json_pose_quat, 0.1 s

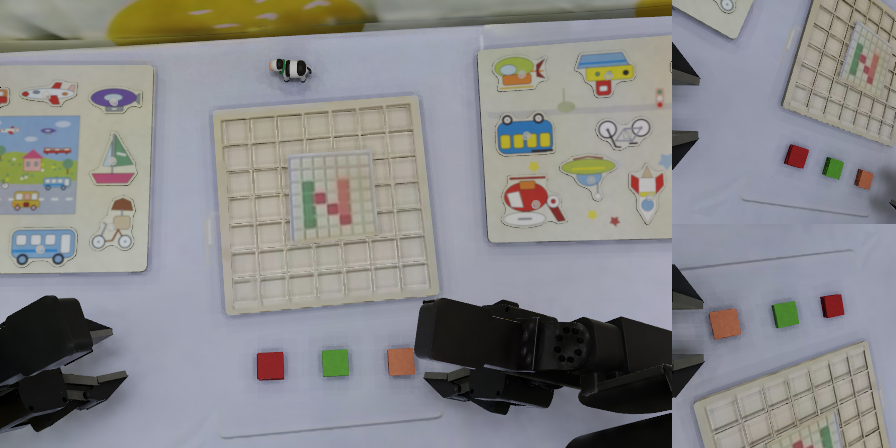R 211 -102 48, 9 48 -88, 98 -19 -1, 34. L 219 220 71, 17 -48 -86, -94 -34 0, 35. Camera 158 5 837, 23 -1 -97, -4 -100 0
{"right": {"position": [0.211, -0.102, 0.048], "rotation": [0.162, -0.749, -0.613, -0.190], "gripper": 0.034}, "left": {"position": [0.219, 0.220, 0.071], "rotation": [0.150, 0.790, -0.553, 0.215], "gripper": 0.035}}

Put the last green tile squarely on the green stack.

{"right": {"position": [0.202, -0.163, 0.047], "rotation": [0.138, -0.818, -0.517, -0.208], "gripper": 0.035}, "left": {"rotation": [0.150, 0.790, -0.554, 0.215]}}
